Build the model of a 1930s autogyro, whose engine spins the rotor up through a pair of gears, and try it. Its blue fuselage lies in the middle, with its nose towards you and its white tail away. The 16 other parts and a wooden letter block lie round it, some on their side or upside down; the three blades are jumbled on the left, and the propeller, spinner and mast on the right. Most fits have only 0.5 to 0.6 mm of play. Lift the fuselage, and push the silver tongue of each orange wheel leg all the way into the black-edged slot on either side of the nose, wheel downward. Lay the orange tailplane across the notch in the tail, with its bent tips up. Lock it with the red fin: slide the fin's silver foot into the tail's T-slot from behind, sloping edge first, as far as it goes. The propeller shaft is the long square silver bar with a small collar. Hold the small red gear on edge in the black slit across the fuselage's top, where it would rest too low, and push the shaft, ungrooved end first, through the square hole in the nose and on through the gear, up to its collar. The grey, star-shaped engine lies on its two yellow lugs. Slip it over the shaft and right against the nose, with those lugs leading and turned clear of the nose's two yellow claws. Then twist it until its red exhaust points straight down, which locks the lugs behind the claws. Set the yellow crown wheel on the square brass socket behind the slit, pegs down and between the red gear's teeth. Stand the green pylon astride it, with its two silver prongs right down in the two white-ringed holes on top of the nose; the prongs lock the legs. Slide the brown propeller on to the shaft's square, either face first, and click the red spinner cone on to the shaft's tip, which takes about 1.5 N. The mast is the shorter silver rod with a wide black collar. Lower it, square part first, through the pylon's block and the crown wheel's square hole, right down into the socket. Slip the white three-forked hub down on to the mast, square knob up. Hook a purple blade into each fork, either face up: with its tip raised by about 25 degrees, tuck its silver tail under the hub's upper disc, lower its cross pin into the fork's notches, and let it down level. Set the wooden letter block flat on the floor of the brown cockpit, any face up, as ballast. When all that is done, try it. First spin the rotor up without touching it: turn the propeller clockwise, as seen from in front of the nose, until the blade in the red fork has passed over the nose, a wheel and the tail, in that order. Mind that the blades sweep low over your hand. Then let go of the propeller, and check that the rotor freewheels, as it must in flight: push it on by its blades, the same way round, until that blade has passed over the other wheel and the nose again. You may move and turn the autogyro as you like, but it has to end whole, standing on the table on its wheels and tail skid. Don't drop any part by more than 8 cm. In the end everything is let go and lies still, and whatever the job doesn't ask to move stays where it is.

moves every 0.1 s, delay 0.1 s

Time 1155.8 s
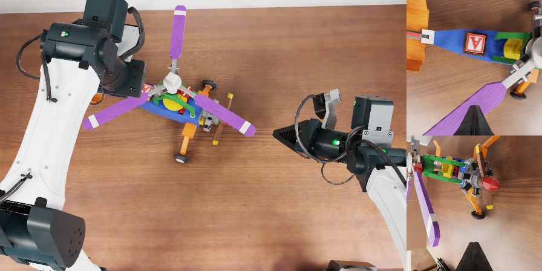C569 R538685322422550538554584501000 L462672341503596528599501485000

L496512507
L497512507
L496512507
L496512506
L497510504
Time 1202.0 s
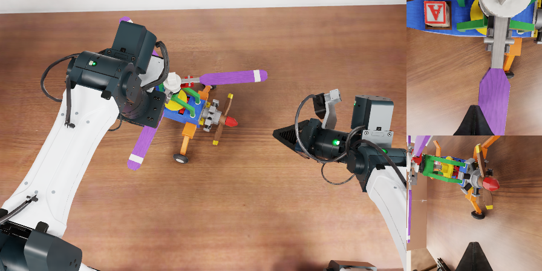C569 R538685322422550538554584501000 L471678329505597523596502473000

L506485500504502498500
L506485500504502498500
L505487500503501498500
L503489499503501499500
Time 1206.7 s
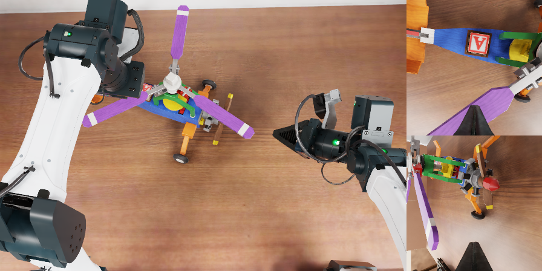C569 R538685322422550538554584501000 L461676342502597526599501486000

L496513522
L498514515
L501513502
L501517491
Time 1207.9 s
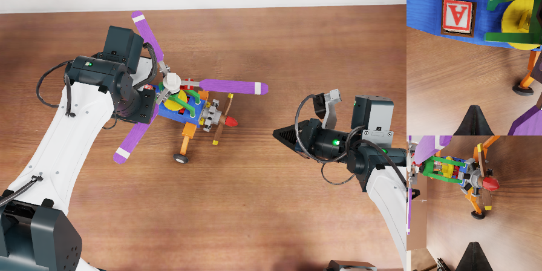C569 R538685322422550538554584501000 L466689333504597523598501479000

L516487488504506499500
L517487489504506499500
L514478491504505499500
L511468493504504499500
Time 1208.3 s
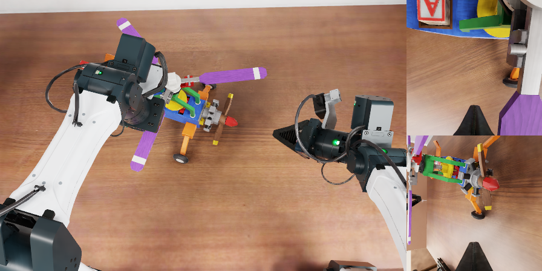C569 R538685322422550538554584501000 L471688330505597523596501473000

L507457496504503499500
L506446503507502498500
L506457505507501498500
L505473503506501498500
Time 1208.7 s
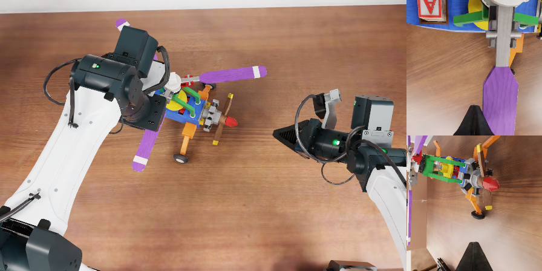C569 R538685322422550538554584501000 L471680328505598522596501472000

L504484500504501499500
L504486499503501499500
L504486499503501499500
L504486500504501499500
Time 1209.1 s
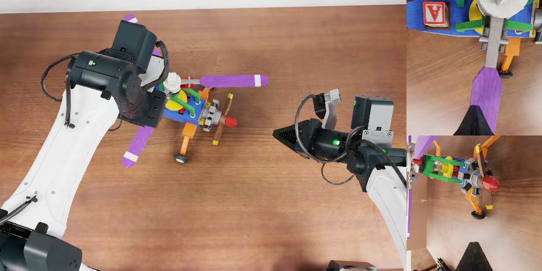C569 R538685322422550538554584501000 L471678328505597523596501472000

L504487501504501499500
L502490500503501499500
L501491500
L500494499
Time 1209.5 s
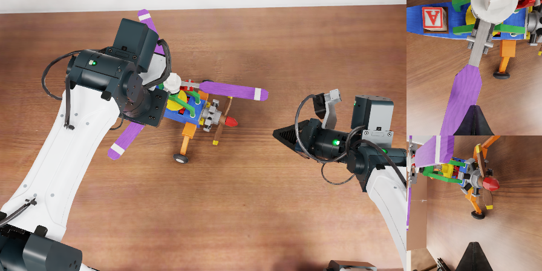C569 R538685322422550538554584501000 L472676329506597525596501471000

L500498500
hold
hold
hold
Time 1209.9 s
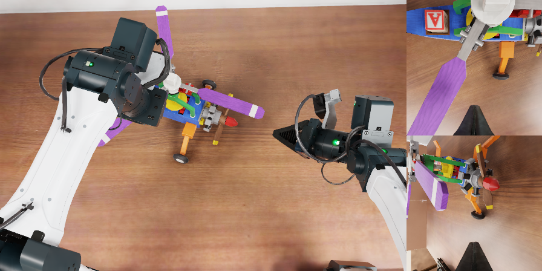C569 R538685322422550538554584501000 L472674329507596526596501471000

hold
hold
hold
hold
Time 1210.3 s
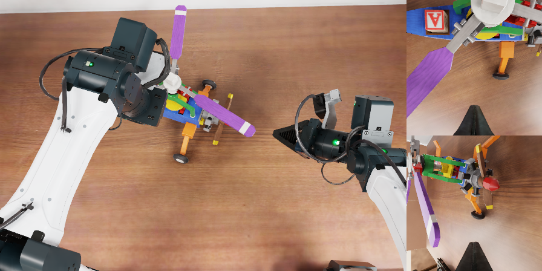C569 R538685322422550538554584501000 L472674329507596526596501471000

hold
hold
hold
hold
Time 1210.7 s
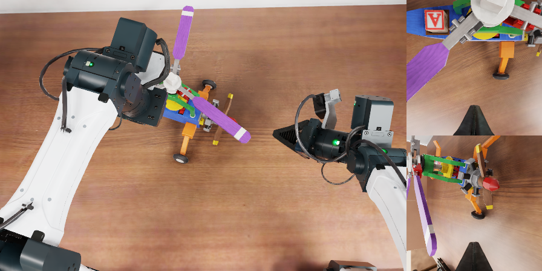C569 R538685322422550538554584501000 L472674329507596526596501471000

hold
L493494511502497500500
L485487523505494499500
L480481533507492499500
L482491525504493500500
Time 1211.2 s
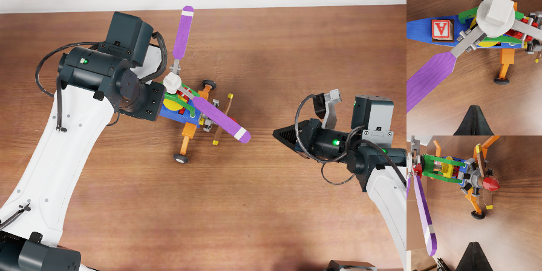C569 R538685322422550538554584501000 L471670332507595531596501473000

L482505526503493500500
L480514531504492500500
L477517535505491499500
L478529527502492500500
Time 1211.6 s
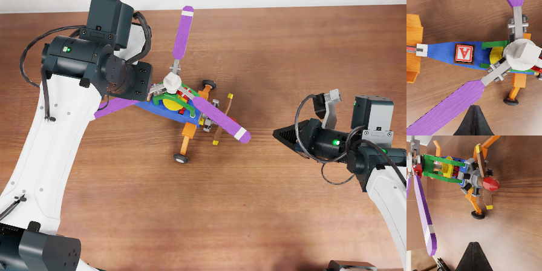C569 R538685322422550538554584501000 L466668342507591540598501481000

L481539520500493500500
L486546510497495501500
L490547503495496501500
L494542494495498501500
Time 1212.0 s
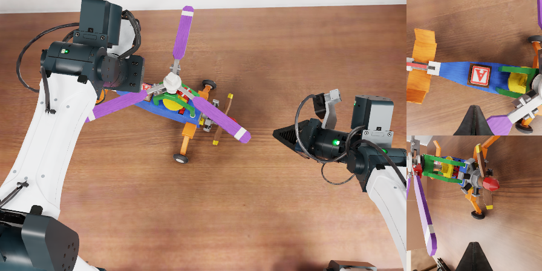C569 R538685322422550538554584501000 L462675350506589546599501486000

L494538489495498501500
L497527478496499501500
L500513471498500501500
L505502466500502500500
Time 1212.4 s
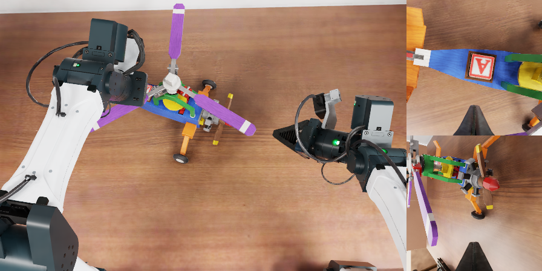C569 R538685322422550538554584501000 L461686344505591541599501486000

L512499466501504500500
L518502468500506500500
L521505470499507500500
L524507473499508501500
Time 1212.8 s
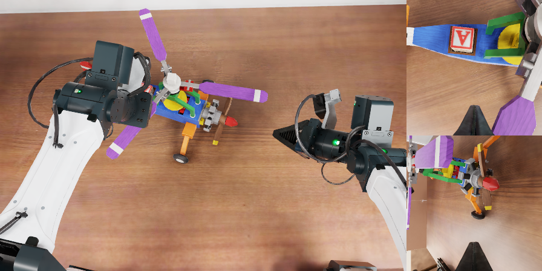C569 R538685322422550538554584501000 L466684335508590542598501479000

L527507476499509501500
L529506481499510501500
L530506485499509501500
L531506490499509501500
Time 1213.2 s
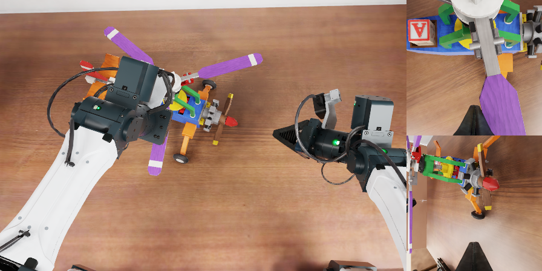C569 R538685322422550538554584501000 L478684328514590541594501465000

L532506494499509501500
L527506500499506501500
L524505506499505501500
L520503510
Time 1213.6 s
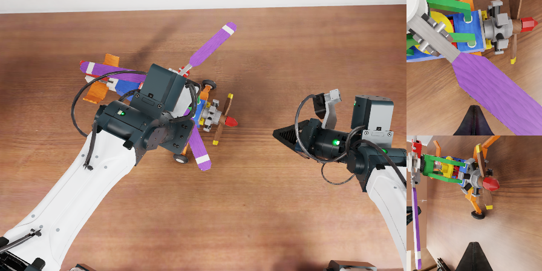C569 R538685322422550538554584501000 L488685325518591538589501455000

L519502511500502500500
L517502511500502500500
L516501512
L514492511500501500500
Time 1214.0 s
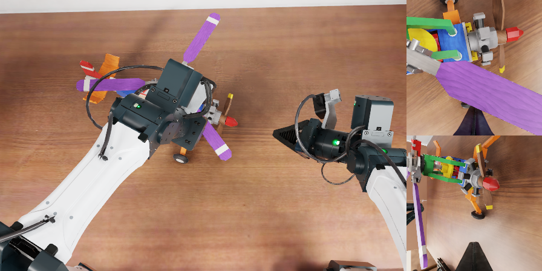C569 R538685322422550538554584501000 L493685327520591537588501452000

L511483509
L506474506
L504469505
L503480505
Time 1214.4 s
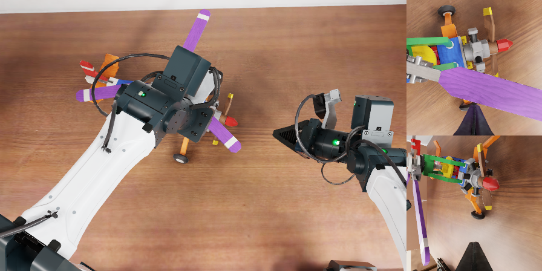C569 R538685322422550538554584501000 L496678329520591537587501450000

L503494505
L502505503
L501508502497499502500
L501507502
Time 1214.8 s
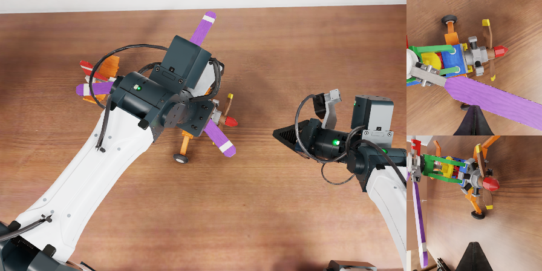C569 R538685322422550538554584501000 L496673329521590538587501450000

L501505503
L501504502
L500501501
hold
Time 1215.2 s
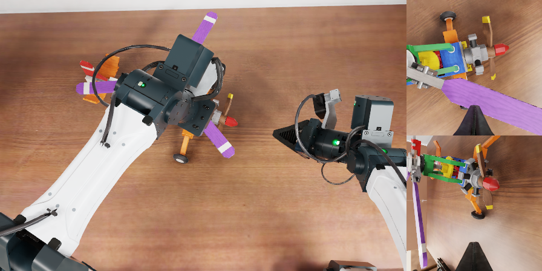C569 R538685322422550538554584501000 L497674330520591537587501450000

hold
hold
hold
hold
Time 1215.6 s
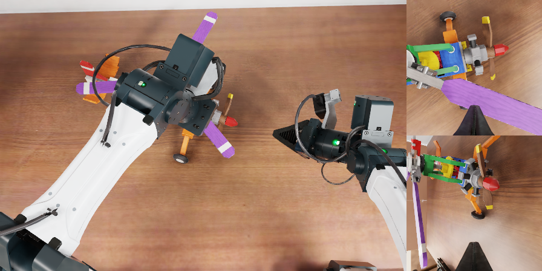C569 R538685322422550538554584501000 L497674330520591536587501451000

R500500500500500500540
R500500500500500500540
R500500500500500500540
R500500500500500500522
R500500500500500500512
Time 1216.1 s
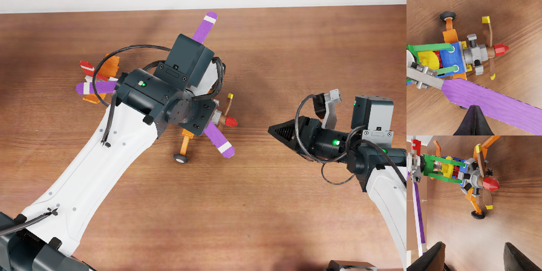C569 R538685322422550538554584501053 L497674330520591536587501451000

hold
hold
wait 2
L487496495501497500517
L473491490502493500517
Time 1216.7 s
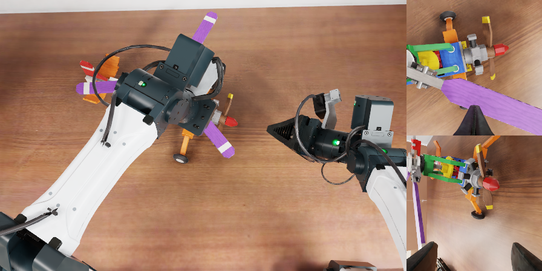C569 R538685322422550538554584501060 L497674330520591536587501451003

L466489486502492500511
L457488483504490500519
L455491482504489499519
L454496481503489500509
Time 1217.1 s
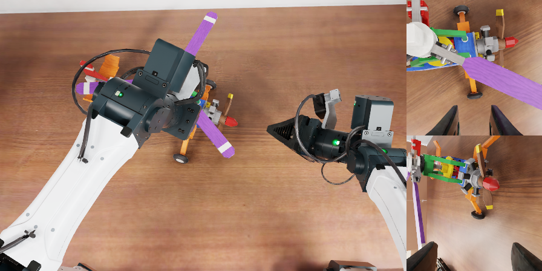C569 R538685322422550538554584501060 L488671326518590540590501457031

L455499482503489500520
L455503481503489500519
L455505481503489500509
L456508482503489500506
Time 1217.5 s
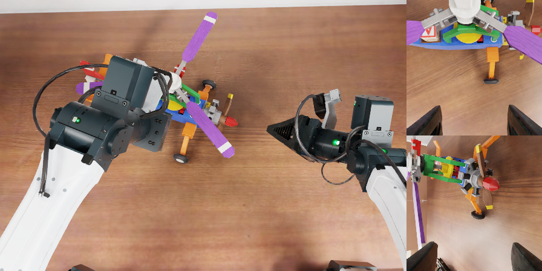C569 R538685322422550538554584501060 L472669320513588545595501470054

L458510483504490500506
L461513484503492500500
L473511487502496500500
L479512489502498500500
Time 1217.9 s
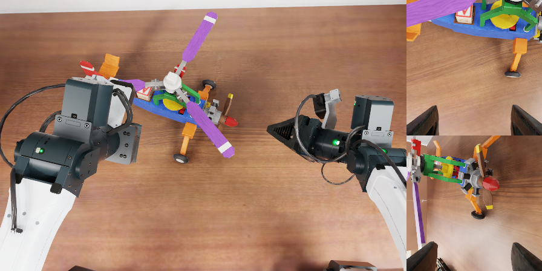C569 R538685322422550538554584501060 L459671316507586550599502483059

L483513490501499500500
L483514489501498500500
L487511491
L489511491501500500500
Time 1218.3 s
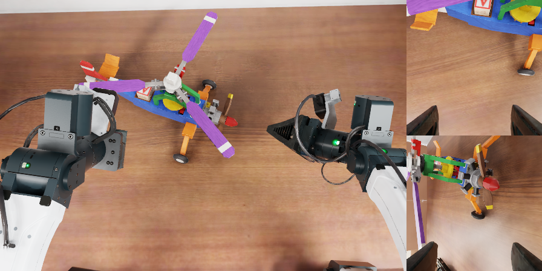C569 R538685322422550538554584501060 L453673314504586551599503487059

L491510492
L492510493501500499500
L493509493
L493509493
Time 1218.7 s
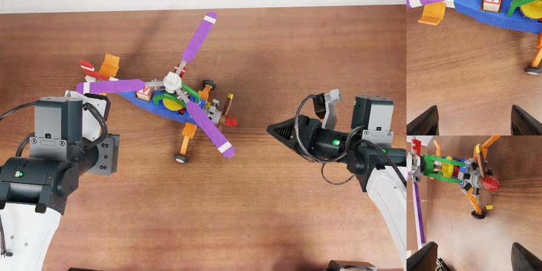C569 R538685322422550538554584501060 L450674313503585552599503489059

L494509493500501500500
L497508495
L499508495
L499507496
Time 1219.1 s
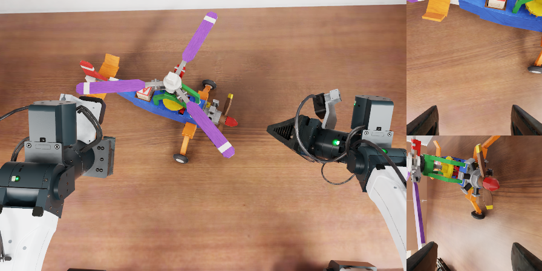C569 R538685322422550538554584501060 L449675312503585552599503490059

L499507496
L499506496
L499506496
L500504497
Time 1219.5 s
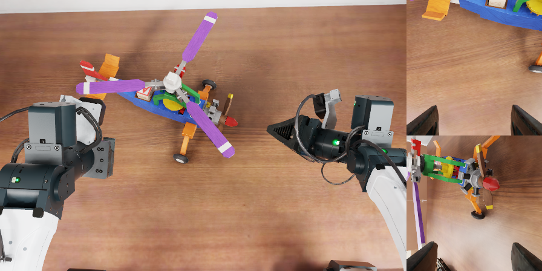C569 R538685322422550538554584501060 L448676312503585552599503490059

L500503498
hold
hold
hold
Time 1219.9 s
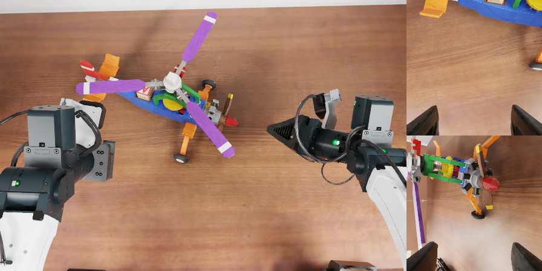C569 R538685322422550538554584501060 L448677311504585552599503489059

hold
hold
hold
hold
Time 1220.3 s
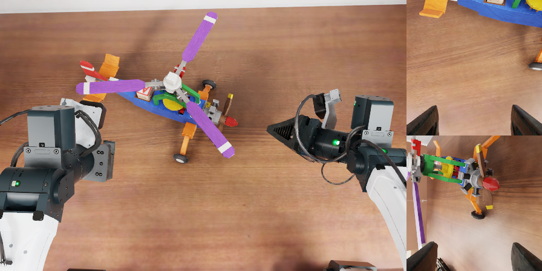C569 R538685322422550538554584501060 L449677311504585552599502489059

hold
hold
hold
hold
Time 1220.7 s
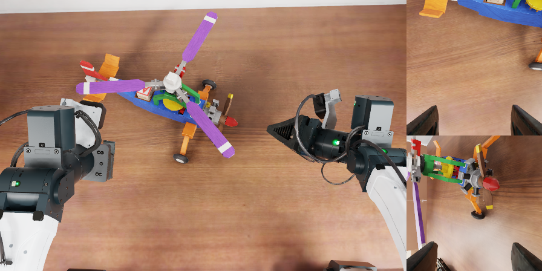C569 R538685322422550538554584501060 L448677311504585552599502489059

hold
hold
hold
hold
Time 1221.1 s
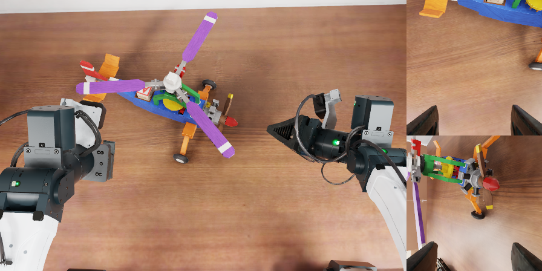C569 R538685322422550538554584501060 L448677311504585552599502489059

done
